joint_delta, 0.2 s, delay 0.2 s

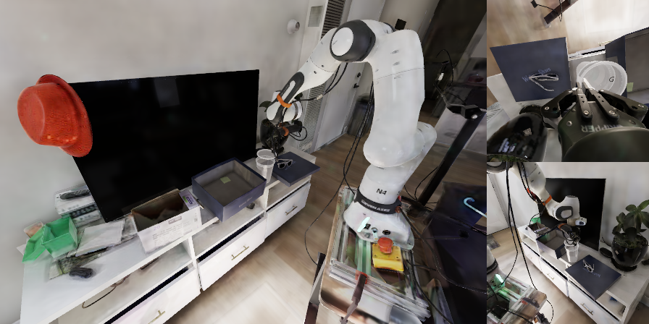R joints -29 23 -1 -124 0 149 -1, 489 -287 197, 0 0 -100, 49 87 0, 10. Camera 147 682 742, 42 -74 -53, -86 -51 3

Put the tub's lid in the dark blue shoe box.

R502503500504498499501490
